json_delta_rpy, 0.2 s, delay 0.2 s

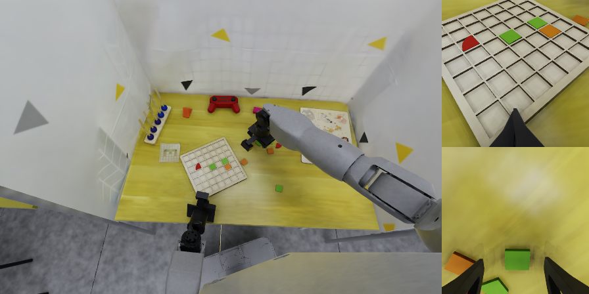R 547 -254 26, 0 -1 -100, 92 40 -1, 57. L 389 36 23, 74 -43 -51, -50 -86 -1, 0. Base. Head -17 64. Camera 178 37 886, 42 -13 -90, -31 -95 -1

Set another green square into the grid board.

{"right": {"position": {"x": 2.0, "y": -1.3, "z": -1.1}, "rotation": {"roll": 0.0, "pitch": 0.0, "yaw": -0.2}, "grip": 0.46}}
